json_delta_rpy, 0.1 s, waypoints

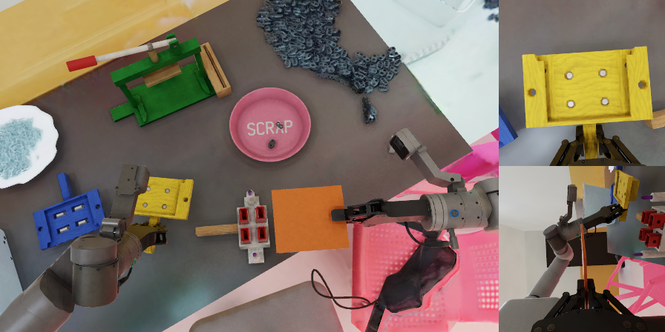R 270 -191 187, 27 96 1, 1 1 -100, 3. L 387 118 49, 37 -18 -91, -42 -91 0, 15. Camera 168 -52 855, 32 -5 -95, -32 -95 -6

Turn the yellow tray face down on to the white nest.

{"right": {"position": {"x": 0.6, "y": 1.9, "z": -4.0}, "rotation": {"roll": 0.0, "pitch": 0.3, "yaw": 0.0}, "grip": 0.00}, "left": {"position": {"x": -4.8, "y": -14.2, "z": 25.0}, "rotation": {"roll": 0.0, "pitch": -0.4, "yaw": -13.4}, "grip": 0.00}}
